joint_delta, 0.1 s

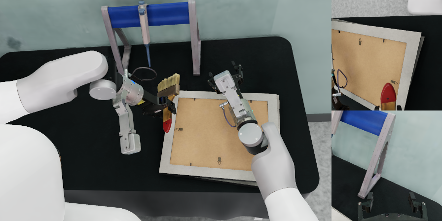R joints 11 34 -26 -81 16 -8 -2, 588 -229 130, 95 30 -8, 31 -90 31, 69. L joints -77 25 89 -89 21 -15 -55, 432 -66 144, 15 -46 -88, -10 87 -48, 36. Camera 11 -208 875, 50 17 -85, 9 -99 -14

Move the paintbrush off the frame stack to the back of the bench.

L522545474472464560515464
